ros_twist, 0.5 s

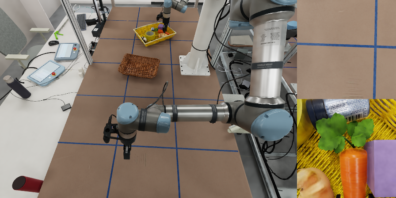R 254 -502 34, 0 -1 -100, -32 -95 0, 47. L 492 879 239, 9 8 -99, 3 -100 -8, 88. Camera 374 1117 1003, 3 -58 -82, -100 -4 -1

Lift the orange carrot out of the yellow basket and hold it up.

right_twist: {linear: {x: 0.000, y: -0.001, z: -0.006}, angular: {x: 0.02, y: 0.00, z: 0.02}}
right_gripper: {position: 0.006}
left_twist: {linear: {x: 0.000, y: 0.000, z: 0.000}, angular: {x: 0.00, y: 0.00, z: 0.00}}
left_gripper: {position: 0.088}
